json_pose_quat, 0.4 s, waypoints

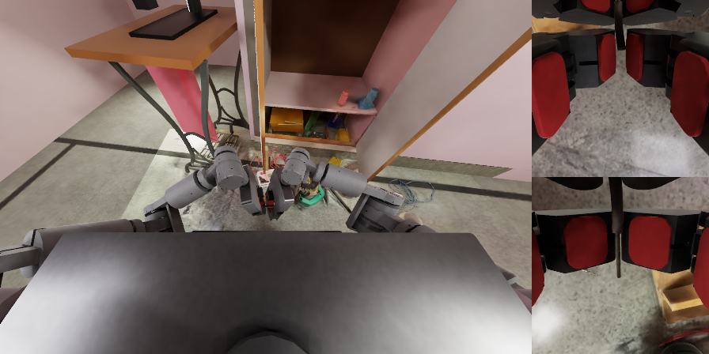R 444 -15 114, -3 21 -98, 99 17 1, 1. L 434 26 168, 3 -20 -98, -99 -12 -1, 20. Base. Camera 139 1 931, 54 0 -84, 0 -100 0
{"right": {"position": [0.444, -0.015, 0.114], "rotation": [0.079, -0.642, -0.759, -0.070], "gripper": 0.001}, "left": {"position": [0.434, 0.026, 0.168], "rotation": [0.067, 0.744, -0.661, 0.080], "gripper": 0.020}, "base": [0.000, 0.000, 0.000]}

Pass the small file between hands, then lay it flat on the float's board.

{"right": {"position": [0.445, -0.016, 0.114], "rotation": [0.076, -0.639, -0.763, -0.069], "gripper": 0.000}, "left": {"position": [0.434, 0.024, 0.168], "rotation": [0.063, 0.742, -0.662, 0.084], "gripper": 0.024}}
